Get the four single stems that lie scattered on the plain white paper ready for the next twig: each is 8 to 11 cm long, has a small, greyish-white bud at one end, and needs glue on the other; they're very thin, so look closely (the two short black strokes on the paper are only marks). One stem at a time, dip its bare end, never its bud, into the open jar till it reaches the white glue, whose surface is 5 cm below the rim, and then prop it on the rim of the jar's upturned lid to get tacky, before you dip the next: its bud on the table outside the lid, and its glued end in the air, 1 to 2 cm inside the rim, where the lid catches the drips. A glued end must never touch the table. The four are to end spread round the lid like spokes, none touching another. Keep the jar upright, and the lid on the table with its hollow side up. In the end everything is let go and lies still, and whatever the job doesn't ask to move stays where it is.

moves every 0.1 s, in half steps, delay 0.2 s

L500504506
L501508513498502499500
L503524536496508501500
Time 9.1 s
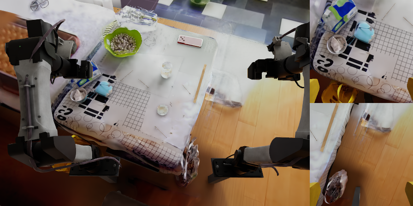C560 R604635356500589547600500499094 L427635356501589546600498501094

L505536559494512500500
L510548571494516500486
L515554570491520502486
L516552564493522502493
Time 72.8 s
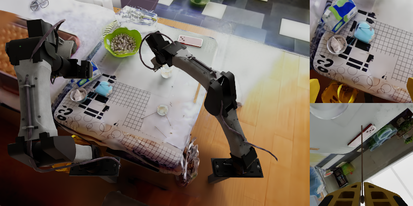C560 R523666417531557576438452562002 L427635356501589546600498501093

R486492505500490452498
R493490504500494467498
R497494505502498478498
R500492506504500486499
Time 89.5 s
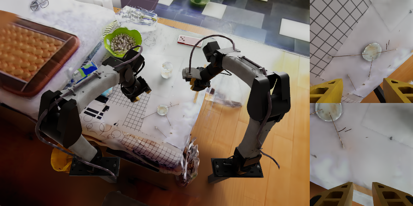C560 R546684378453588505495492600020 L489676357532594514582465546039

R528412512511528507500 L539546463478488498500
R527412509513528507500 L535544460478486498493
R530416504509530506500 L538546456480484499493
R539412500509536506500 L548558444475484502500
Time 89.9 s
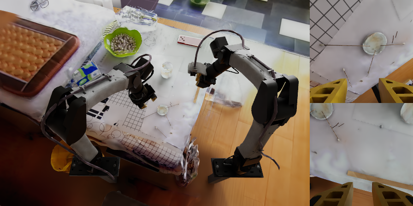C560 R552678379456589511509493599020 L496684351532595507579470554031

R528420503511528507500 L533546455479486501500
R531418500511530507500 L528546456479486503500
R536416497509532506500 L527548451478484505500
R540414496509536504500 L531556444476486506500
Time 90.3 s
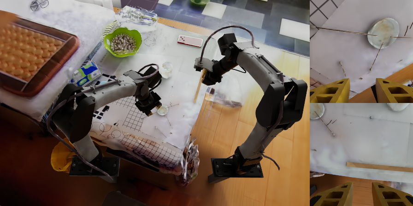C560 R558673379459590516524494597020 L502691345530595500576476560026

R549404494513542506500 L523558444475486508500
R554400490511548505500 L518554449477486508500
R542414490511538507500 L512538464484488506500
R542414488513540507509 L507526475489492503500
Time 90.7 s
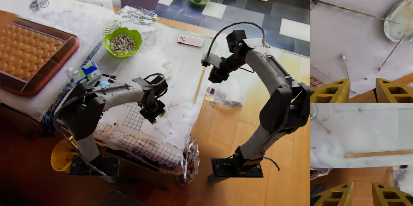C560 R566666378463590522541495591020 L506699338527596492573485566026

R549414480511546507510 L504516486491494502500
R538424483511536507505 L503512488494496500500
R540416482513540506510 L503510488494498500500
R545416472513544507509 L503508488
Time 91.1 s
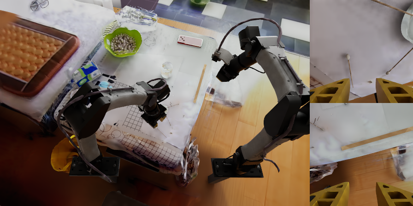C560 R574659377469591528559495580029 L506702335525596489571489570026

R557412465511552507514 L503508488
R560408462513556507510 L503508490
R558414461513558507514 L502506492
R556422459511558507510 L503504495
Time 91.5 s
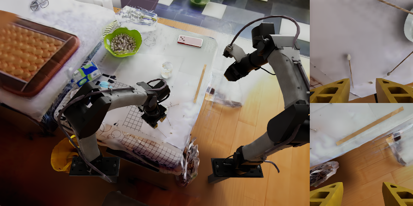C560 R583652373476591534576496565045 L506703335525596489570490570026

R553428456510558509514
R551430456511556507510
R533440467513542506505
R527444468513538506510
